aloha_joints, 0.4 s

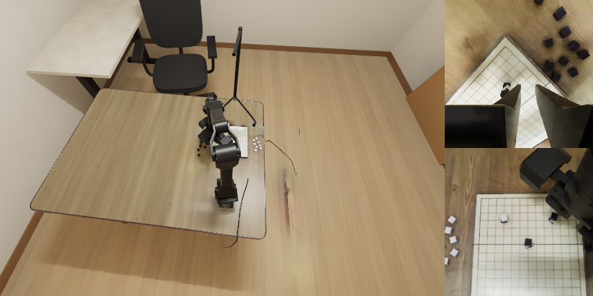R joints 15 96 65 -58 0 -121, 282 76 60, 0 0 -100, 70 72 0, 17. Camera -199 3 865, 48 4 -88, 9 -100 0
[0.263, 1.683, 1.132, -1.015, -0.003, -2.109, 0.19]

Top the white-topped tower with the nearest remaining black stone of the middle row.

[0.466, 1.738, 1.111, -0.941, -0.003, -2.200, 0.19]
